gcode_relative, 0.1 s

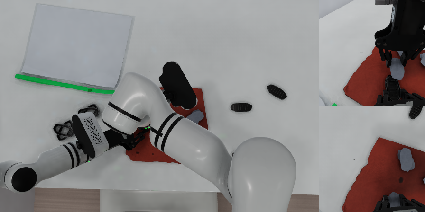R 321 -75 57, 0 0 -100, -87 -50 0, 24. L 298 -20 20, 35 -59 -73, -86 -51 0, 30. Camera 282 -191 843, 9 14 -99, 3 -99 -14

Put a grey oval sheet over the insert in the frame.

T1 G91 G1 X-0.3 Y3.9 Z-0.8 A0.0 B0.0 C0.0 S19.2
T2 G91 G1 X0.0 Y0.0 Z0.0 A0.0 B0.0 C0.0 S21.5
